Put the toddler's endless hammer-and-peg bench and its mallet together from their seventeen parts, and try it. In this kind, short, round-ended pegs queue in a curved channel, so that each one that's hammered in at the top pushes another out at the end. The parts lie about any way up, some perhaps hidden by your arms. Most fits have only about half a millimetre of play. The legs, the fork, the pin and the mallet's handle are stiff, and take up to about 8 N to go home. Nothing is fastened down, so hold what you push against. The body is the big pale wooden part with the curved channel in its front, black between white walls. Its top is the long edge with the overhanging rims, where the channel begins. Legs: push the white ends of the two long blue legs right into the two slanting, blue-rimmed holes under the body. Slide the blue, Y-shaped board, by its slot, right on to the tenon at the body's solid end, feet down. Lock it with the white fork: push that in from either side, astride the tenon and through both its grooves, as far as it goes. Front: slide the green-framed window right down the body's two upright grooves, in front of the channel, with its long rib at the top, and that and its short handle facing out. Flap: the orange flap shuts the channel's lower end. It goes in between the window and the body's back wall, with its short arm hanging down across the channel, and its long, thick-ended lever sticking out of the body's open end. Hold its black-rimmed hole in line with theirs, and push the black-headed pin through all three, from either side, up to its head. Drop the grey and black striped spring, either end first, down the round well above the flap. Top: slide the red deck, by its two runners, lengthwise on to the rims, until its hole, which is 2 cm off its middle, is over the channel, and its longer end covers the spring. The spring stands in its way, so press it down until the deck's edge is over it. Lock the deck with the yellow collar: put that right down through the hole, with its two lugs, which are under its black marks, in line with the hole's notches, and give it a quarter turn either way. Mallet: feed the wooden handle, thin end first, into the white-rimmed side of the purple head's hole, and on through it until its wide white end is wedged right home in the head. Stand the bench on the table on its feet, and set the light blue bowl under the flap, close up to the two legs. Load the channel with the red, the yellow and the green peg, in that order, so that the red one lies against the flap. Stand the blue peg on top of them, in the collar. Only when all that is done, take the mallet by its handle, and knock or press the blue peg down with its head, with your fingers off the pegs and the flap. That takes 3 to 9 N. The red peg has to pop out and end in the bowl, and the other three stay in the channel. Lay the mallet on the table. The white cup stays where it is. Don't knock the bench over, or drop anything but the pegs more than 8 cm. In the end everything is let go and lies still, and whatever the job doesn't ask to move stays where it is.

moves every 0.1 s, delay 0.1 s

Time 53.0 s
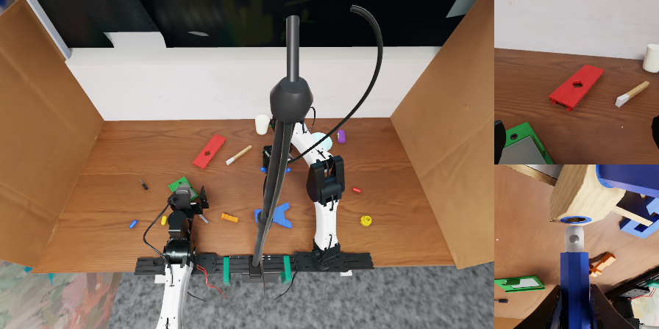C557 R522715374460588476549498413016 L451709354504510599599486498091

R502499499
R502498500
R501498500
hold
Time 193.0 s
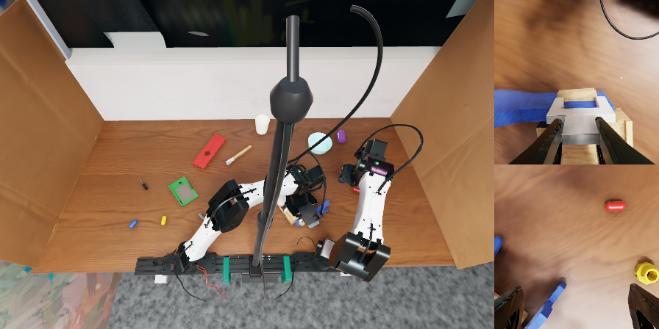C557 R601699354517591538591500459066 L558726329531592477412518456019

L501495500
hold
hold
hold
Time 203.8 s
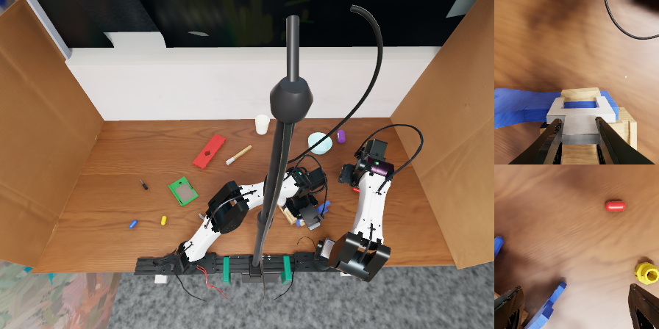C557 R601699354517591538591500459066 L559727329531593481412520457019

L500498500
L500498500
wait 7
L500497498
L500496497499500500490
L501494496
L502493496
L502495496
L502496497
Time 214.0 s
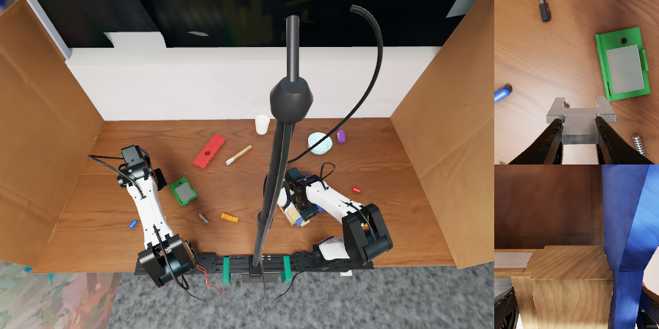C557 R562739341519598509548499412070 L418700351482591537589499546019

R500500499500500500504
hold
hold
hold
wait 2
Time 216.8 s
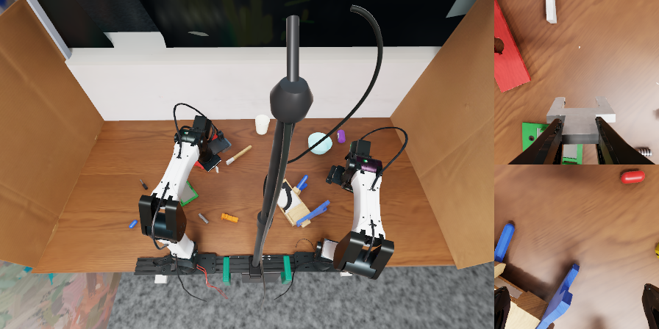C557 R597704353515594531590500456084 L476702376520594528556512418019

R519481505508496495500 L570501488501540501490
R508483506507496497500 L570502485501541501490
R501485507506496498500 L570503479501541500490
R500485507506497499500 L569504475501541500490
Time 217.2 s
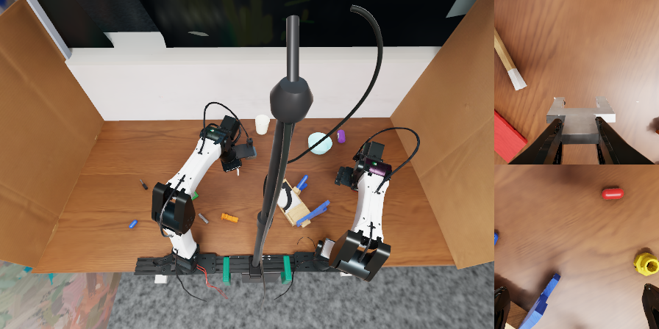C557 R601702352517593533591499458084 L498704373527594518516514402019

R501486507506498499500 L569505469501541499490
R501486507506498499500 L568505466502541499490
R500488505505499499500 L566506460501540499490
R500493503 L564506456501540499490
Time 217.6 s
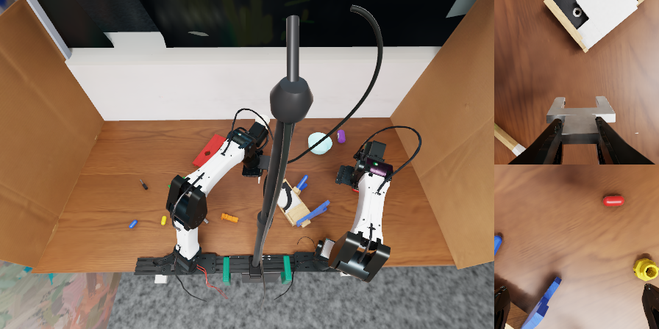C557 R602700353517591537591499459084 L521707363532594508474516405019

R500497502 L562508450501540498490
L560508447501541498490
L557510442501540497490
L554511439500540497490
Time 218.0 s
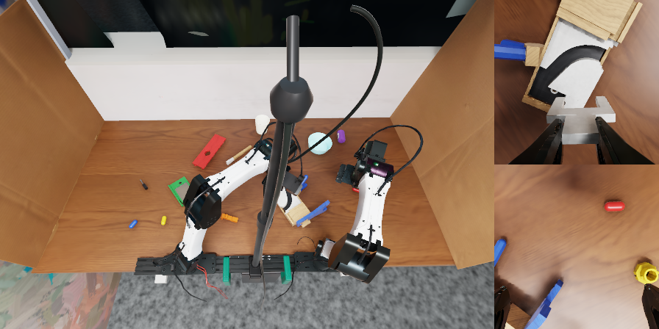C557 R601699354517591539591500459084 L541710348533594496437518425019

L547513440500535497490
L543513443499531497490
L531519460499520498490
L523524476498511498490
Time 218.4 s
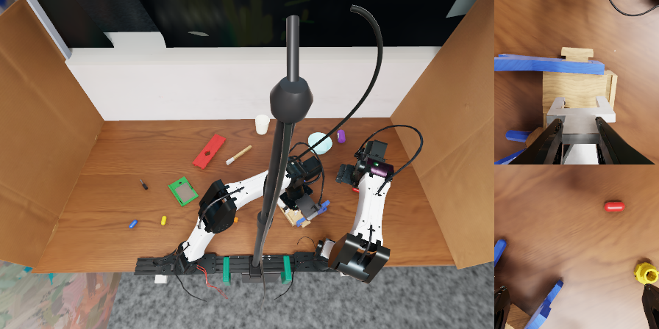C557 R601699354517591539591500459084 L555716331531594486415520451019

L511519488498505499490
L501514492497502502490
L498510493496501502490
L498507494497501502490
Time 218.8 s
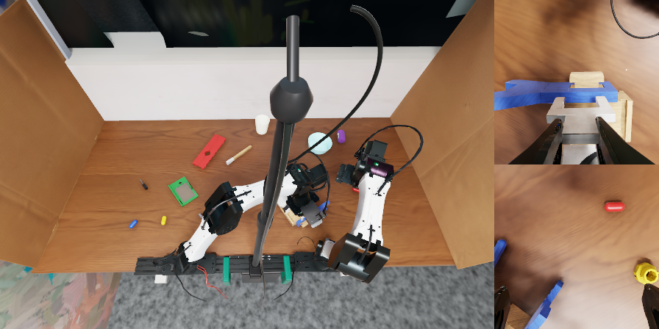C557 R601699354517591539591500459084 L558719330532594486414522453019

L498507493497501502490
L498507494497501502490
L498507494497501502490
L498505495497501501490
L498503496
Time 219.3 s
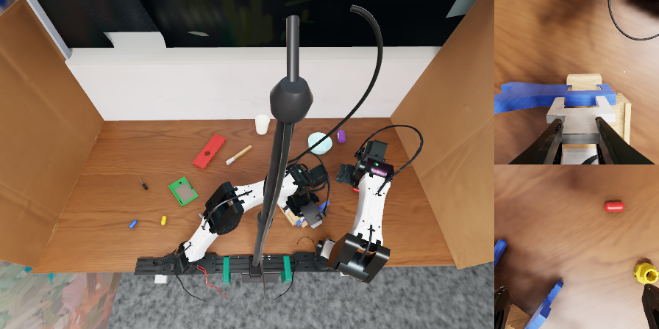C557 R601699354517591539591500459084 L558721329531594484414521453019

L499500497
hold
hold
hold
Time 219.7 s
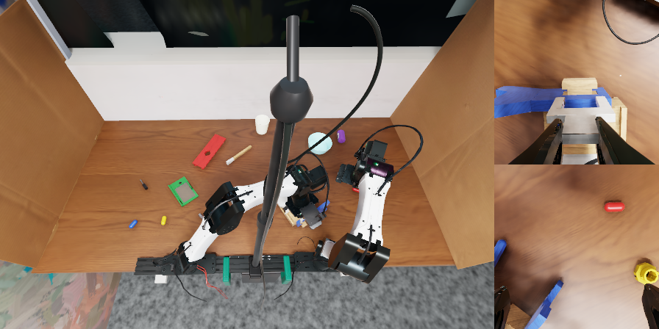C557 R601699354517591539591500459084 L558721328531593482414520454019

hold
L501501499501500500490
L502502498502500501490
L502504498
L503506501
L502509505
L502511506
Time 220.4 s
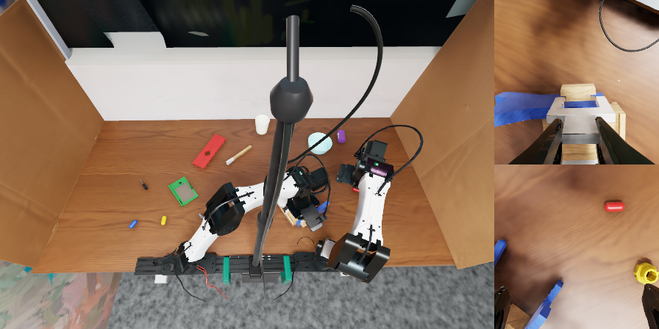C557 R601699354517591539591500459084 L559722327531593482413520455019

L501513506
L501513507
L501510507
L500507507
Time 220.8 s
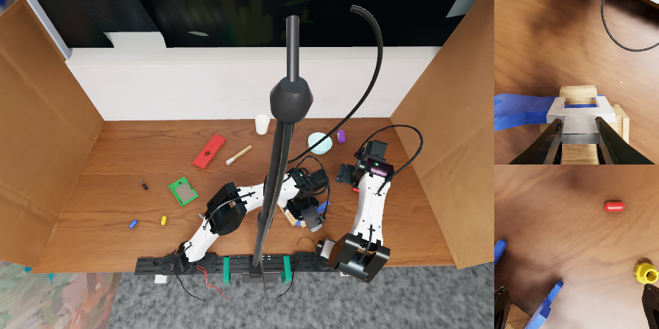C557 R601699354517591539591500459084 L559725327530594482413519455019

L500504507
L500503507
L501503507
L501503506
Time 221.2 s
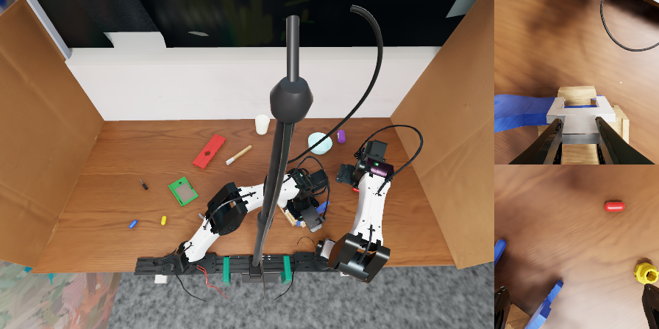C557 R601699354517591539591500459084 L559725327530594482413519455019

L500503505
L500502504
L500502502
hold
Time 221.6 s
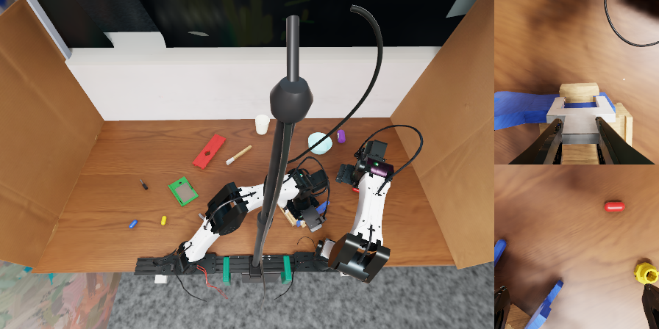C557 R601699354517591539591500459084 L559726328530594484413520455019

hold
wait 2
L500500501499499499490
L499500503
L498500502
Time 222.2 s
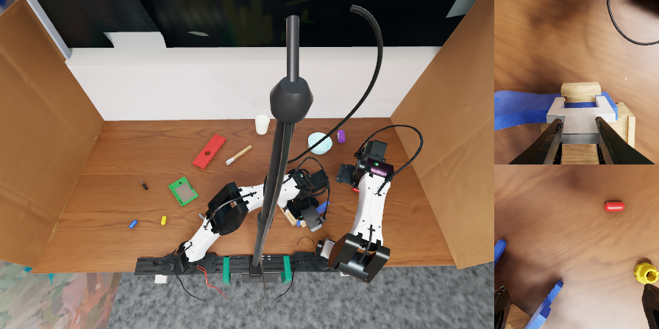C557 R601699354517591539591500459084 L559726328530594484413520455019

L499498502
hold
L500498501
L500498501
L500498501
hold
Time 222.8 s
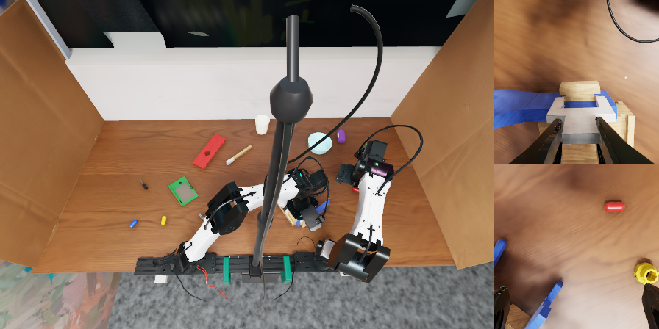C557 R601699354517591539591500459084 L559726328530594484413520454019

hold
hold
hold
hold
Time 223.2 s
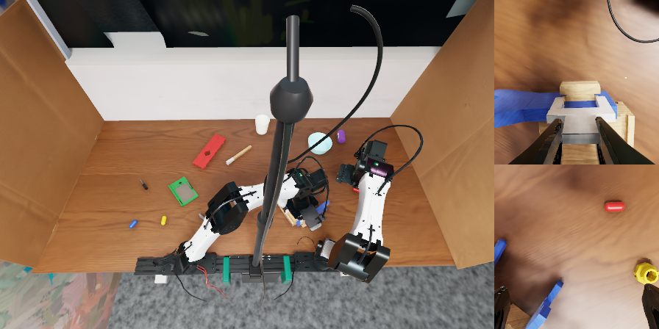C557 R601699354517591539591500459084 L559726329531594483414520454019

L500501501
L500504501
L501506502
L500508501
L500507501
L499507500
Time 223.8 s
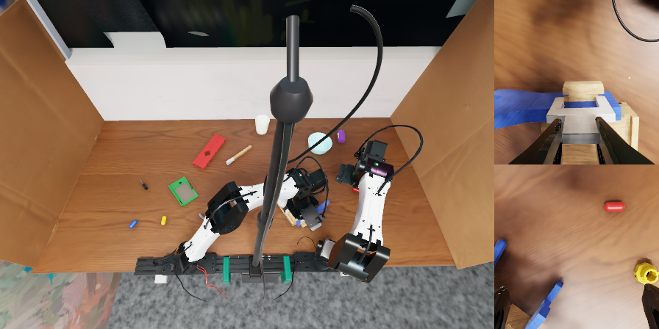C557 R601699354517591539591500459084 L560727329532593483414521454019

L499506500
L499506500
L499506500
L499505500
L499505500
L499505500
L499505500
L499505500
L499505500
L499505500
L499505500
L498505501500499502490
L497505501
L497504501499499501490
L496504501
L495504500
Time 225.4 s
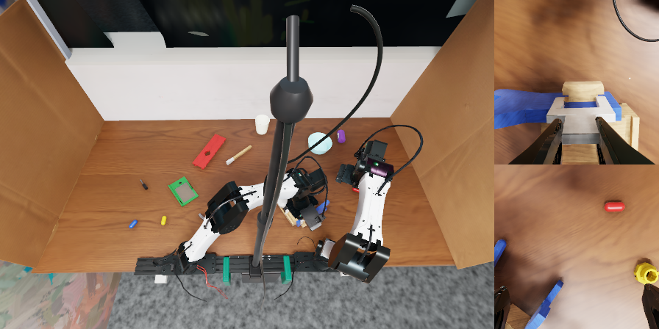C557 R601699354517591539591500459084 L560727329532593482414521453020

L495503499
L496504499
L497504500
L499504501
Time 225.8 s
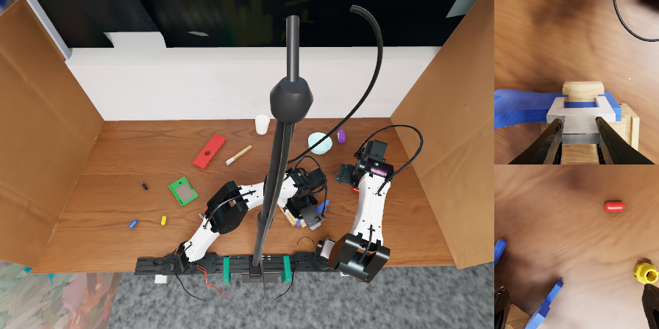C557 R601699354517591539591500459084 L560727329533593482414521453020

L500503502
L500504500
L500504499
L500505498
L500506498
L500507498
L500506499
L500506499
L500506499
L500507499
L500506499
L500507499
L500506498
L500506498
L500506499
L499506500
L499506500
L499506500
L499503499
L498500499501500502490
L498496499
L497493499502500502490
L498493499
L499493500
L499493499
L499493499
L499493499
L499493499
L501491501
L501491501
L502491501
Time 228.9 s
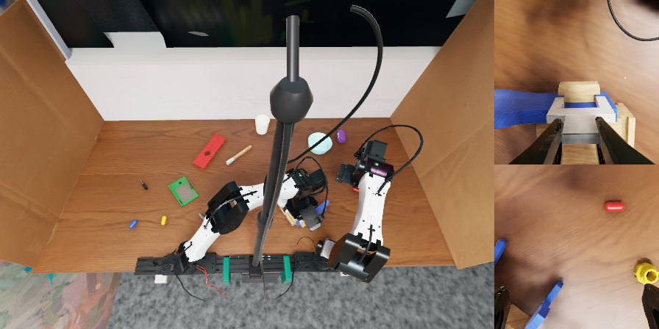C557 R601699354517591539591500459084 L559727329530594483414519453019

L502492501
L502492501
L503493501
L503493501
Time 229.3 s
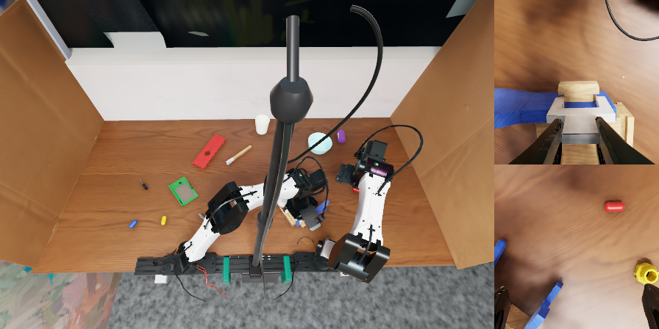C557 R601699354517591539591500459084 L559727329530594483414519453019

L502494501
L501495501
L501495500
L500496500
L501496500
L500496500
L500496500
L500496500
L500496500
L500496500
L500497500
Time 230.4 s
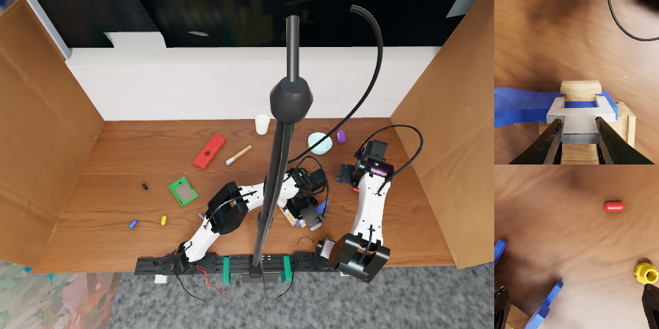C557 R601699354517591539591500459084 L559726329530594483414520453019

L500498500
hold
hold
hold
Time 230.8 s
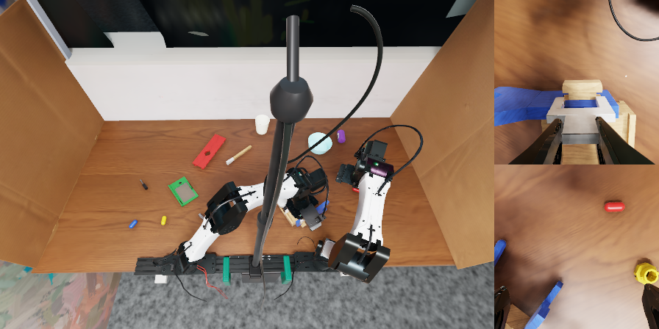C557 R601699354517591539591500459084 L559726329531594484414520453019

L499501501
L498502502498501500490
L498502501
hold
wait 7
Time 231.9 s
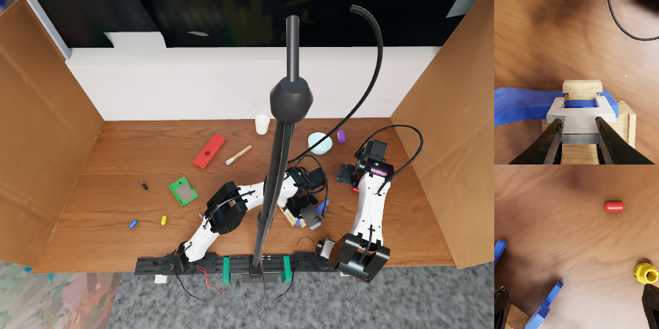C557 R601699354517591539591500459084 L559725329532593482414521454019

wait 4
L499502500
L499503500
L499503500
L499503499
L498503499
L498503499
L498503499
L498503499
L498503499
L498503499
L498503499
L498503499
L499502500
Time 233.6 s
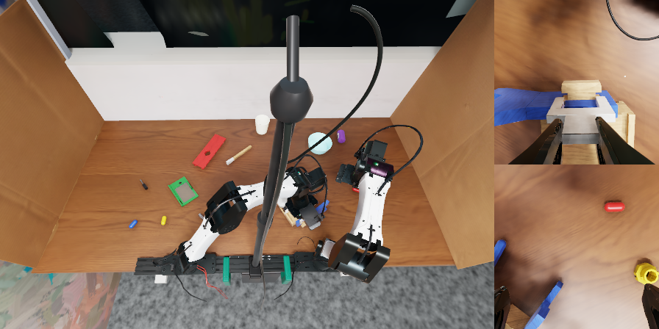C557 R601699354517591539591500459084 L558726329531593482414520454019

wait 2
L500502500
L500505501
L501507501
L502507502
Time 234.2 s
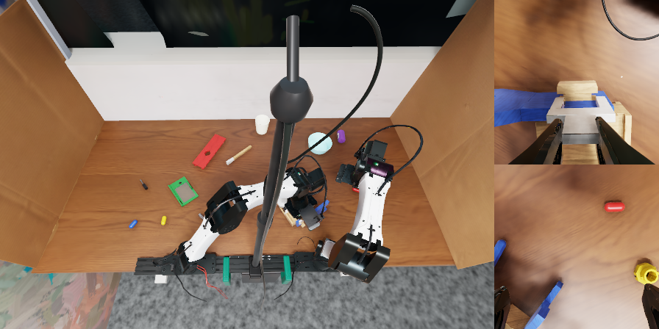C557 R601699354517591539591500459084 L558727329530593481413519454019

L503506503
L503505503
L502504502
L502504502
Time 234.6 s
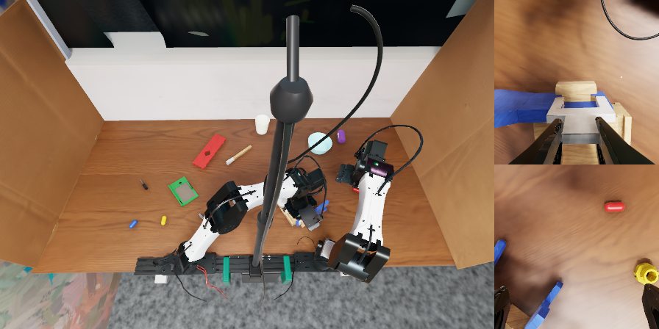C557 R601699354517591539591500459084 L558727329530593481413519454019

L502504502
L503504503
L503504502
L502504502
L500504501
L499504501
L499503501
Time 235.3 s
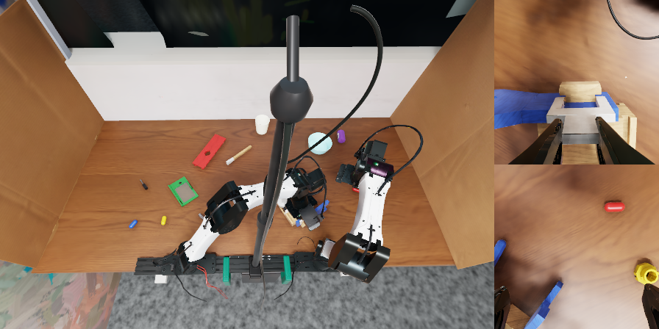C557 R601699354517591539591500459084 L559728329531593482414520454019

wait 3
L498506501500499502490
L496511501500499503490
L496517500500499504490
L496521499500500504490
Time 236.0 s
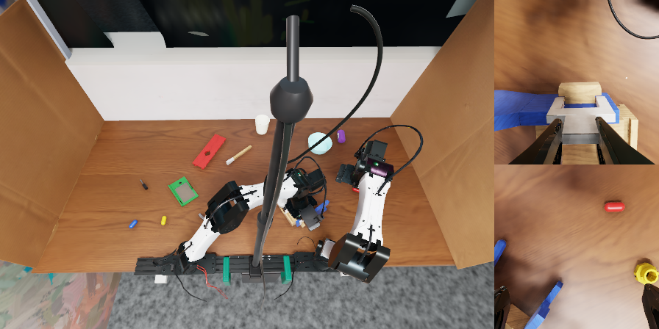C557 R601699354517591539591500459084 L559729329531593481414520454019

L496523499500499505490
L496525499499499505490
L496525499500499506490
L495524499500499506490
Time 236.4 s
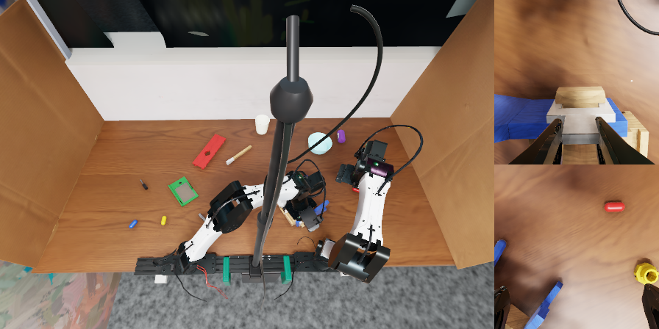C557 R601699354517591539591500459084 L560735330530593481413519454019

L494518498500499505490
L494518498500499505490
L495514498500499504490
L497509498500499503490
L499505498500500501490
L501500498500500500490
L501501498
L501501499
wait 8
L501501498
hold
hold
hold
L498505500500500501490
L496510500500500503490
L493515500500500504490
L491520500501500506490
L489525500501500507490
L487529500501500509490
L487529500501500509490
L487528500501500509490
L490522500501501507490
L493515500501501504490
L496509500501501502490
L499502499501501500490
L499502499
L498503499
L498503499
L498503500
L498503499
L498503499
L498503499
L498503499
L498503499
L498503499
L498503499
L498503499
L498503499
L496508500501501502490
L493514500501501504490
L491521500501501506490
L488527500501501508490
L485533500501501510490
L483538500501501512490
L483538500501501512490
L483538501501500512490
L487529500501501509490
L491520500501501506490
L495511500501501503490
L499502500501502500490
L499502500
L499503500
L499503500
L499503500
L499503500
L499503500
L499503500
L499503500
L499503500
L499503500
L499503500
L499503500
L499503500
L499501500501501500490
L499500500500500500490
L499500500500500500516
L499500500500500500516
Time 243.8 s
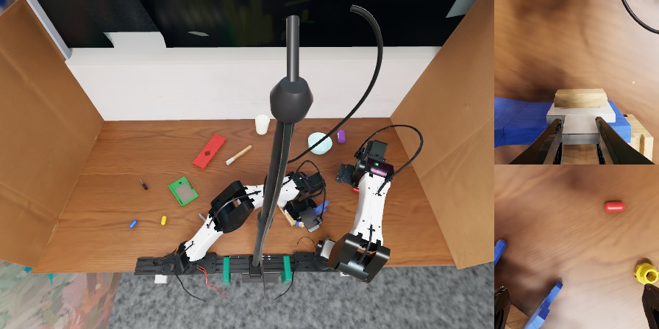C557 R601699354517591539591500459084 L560735330531593481413520454023

L499500499500500500512
L494502497
L494502497
L494502498
L490501506498493504500
L486500514497486505500
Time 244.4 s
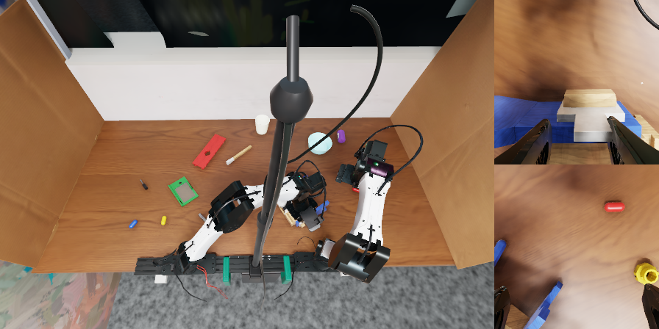C557 R601699354517591539591500459084 L561734330533593482414521453034

L482497522496480506500
L478495530496476506500
L472492540496470506500
L472486545497466505500
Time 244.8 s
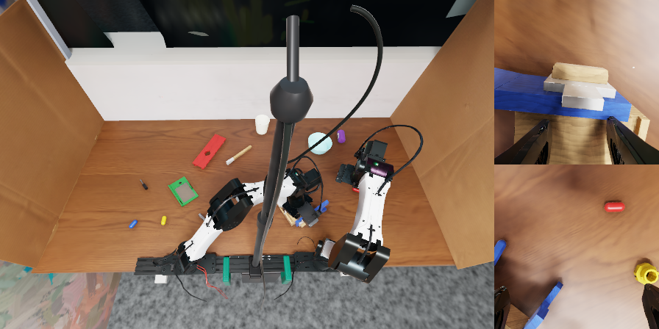C557 R601699354517591539591500459084 L554737337527595483425510435034

L471478546496463503500
L467475549497460503500
L467469547497460500500
L468465545498460499500
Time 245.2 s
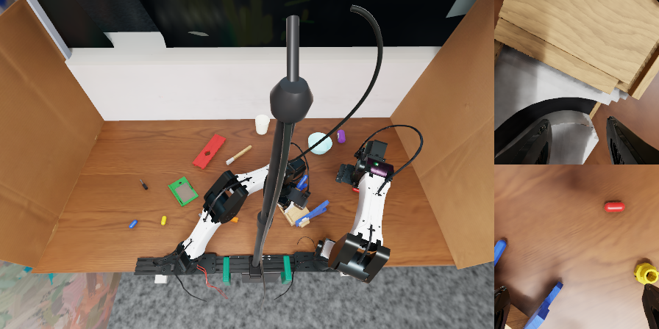C557 R601699354517591539591500459084 L541738351522597488455499410034

L466463542499460498494
L465464540499460498494
L463465537499460498500
L462467536499460499500
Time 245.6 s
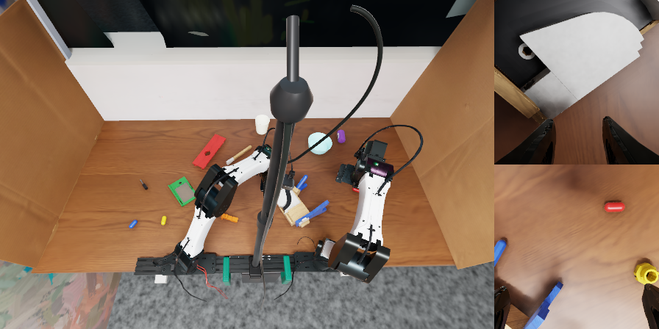C557 R601699354517591539591500459084 L527735364520598493496494400029

L460468533500460499500
L459469532500460498500
L457470529501460498500
L456471527501460498500
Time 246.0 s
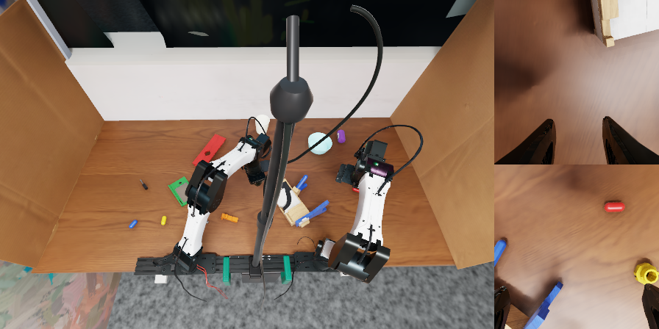C557 R601699354517591539591500459084 L511733373516599496537490408029

L455473524501460499500
L455473522501460499500
L454474520502460499500
L453475518502460499500
